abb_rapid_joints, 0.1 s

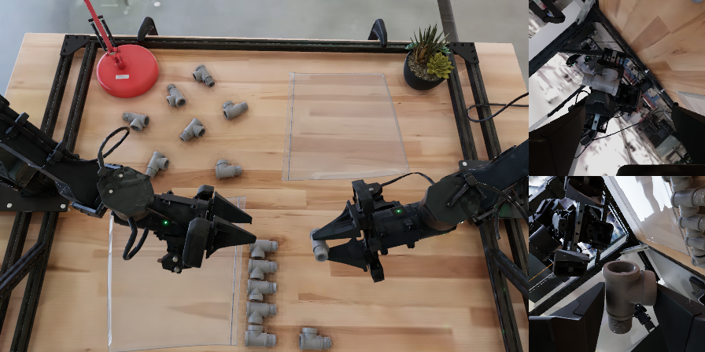R joints 28 90 24 55 15 127, -151 -81 151, -22 96 -19, -52 -28 -80, 35. L joints -23 96 31 53 -15 126, -125 39 150, -12 -97 -20, 65 8 -76, 69. Camera -289 18 749, 39 -1 -92, 1 -100 1
T_ROB_R: MoveAbsJ [28.2,89.7,23.8,54.9,15.0,127.4], vmax, fine, tool0;
T_ROB_R: g_MoveTo 35.2;
T_ROB_L: MoveAbsJ [-22.6,95.9,31.2,52.7,-15.5,126.2], vmax, fine, tool0;
T_ROB_L: g_MoveTo 68.8;

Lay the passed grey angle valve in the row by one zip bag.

T_ROB_R: MoveAbsJ [23.5,100.2,28.8,67.5,15.6,135.1], vmax, fine, tool0;
T_ROB_R: g_MoveTo 0.0;
T_ROB_L: MoveAbsJ [-24.5,99.3,29.4,66.4,-20.3,132.6], vmax, fine, tool0;
T_ROB_L: g_MoveTo 69.4;
